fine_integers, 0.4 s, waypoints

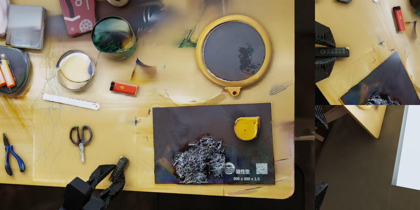R 375 -433 166, 75 32 -58, 39 -92 -1, 95. L 162 285 18, 47 -27 -84, -50 -87 0, 21. Camera 300 -2 863, 4 21 -98, 1 -98 -21
37532,-43312,16558,-25833,-5231,-13292,9460,16187,28514,1834,27806,-7450,8177,2063

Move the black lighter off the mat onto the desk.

37532,-43312,16558,-25833,-5231,-13292,9460,16165,28427,1768,27767,-7446,8187,5994
